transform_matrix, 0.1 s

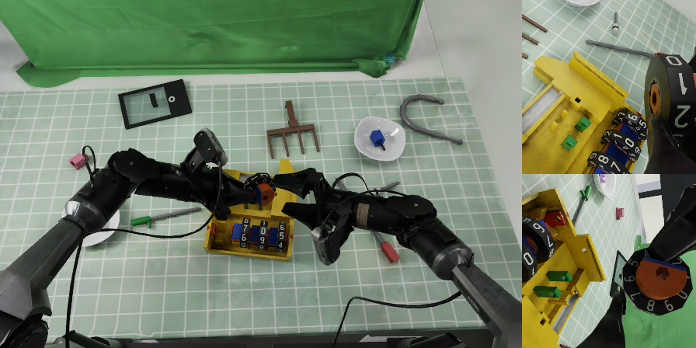R 263 -46 224, 34 87 -35, 27 27 93, 77. L 278 30 209, 13 -80 -59, -84 -41 36, 16. Camera -1 -1 860, 44 0 -90, 0 -100 0
right matrix: -0.904 0.266 0.335 0.263 0.404 0.268 0.875 -0.046 0.143 0.926 -0.349 0.224; gripper: 0.077
left matrix: 0.529 -0.839 0.130 0.278 -0.446 -0.405 -0.798 0.030 0.722 0.364 -0.589 0.209; gripper: 0.016

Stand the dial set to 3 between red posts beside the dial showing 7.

right matrix: -0.886 0.277 0.371 0.270 0.439 0.250 0.863 -0.050 0.147 0.928 -0.343 0.228
left matrix: 0.502 -0.857 0.115 0.273 -0.475 -0.384 -0.792 0.032 0.723 0.343 -0.600 0.207; gripper: 0.000
